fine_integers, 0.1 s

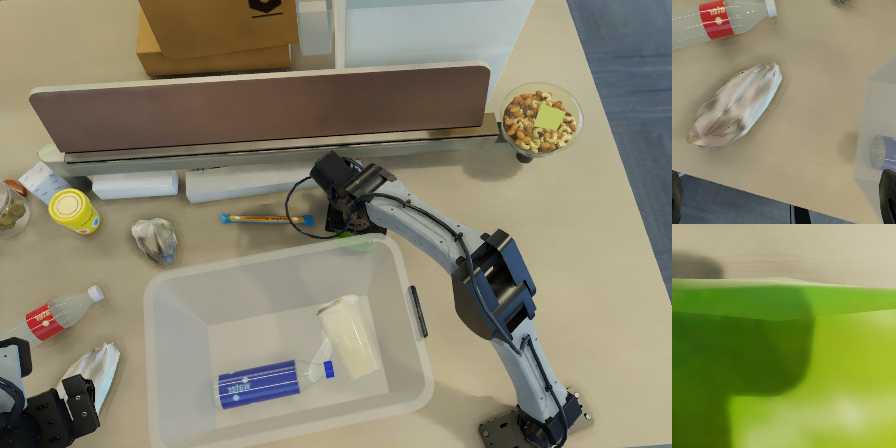R 465 -145 29, 19 -8 -98, -48 -87 -2, 71. L 269 358 302, 46 1 -89, 1 -100 -1, 98. Camera 112 30 951, 37 -14 -92, -35 -94 0
46533,-14453,2938,29990,-7792,3135,7074,26851,35767,30196,-30384,-27,-7384,9820

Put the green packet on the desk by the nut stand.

46783,-14375,3839,30011,-7804,3270,6932,26858,35762,30207,-30385,-24,-7393,9820
